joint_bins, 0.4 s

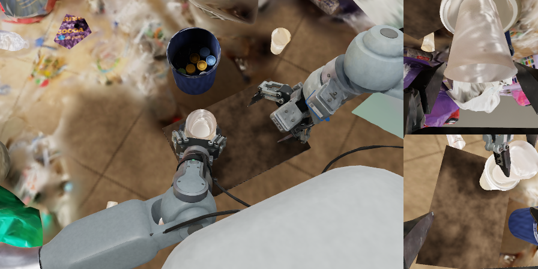R joints -87 10 35 132 7 -11 -58, 274 -183 373, 11 48 -87, 92 29 27, 101. L joints 25 -57 61 -125 103 -21 71, 343 -67 306, 62 -36 -70, 51 86 1, 72. Camera 104 38 1207, 23 -10 -97, -41 -91 0

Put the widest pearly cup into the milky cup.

128 128 128 128 128 128 128 255 139 128 131 145 146 135 112 175
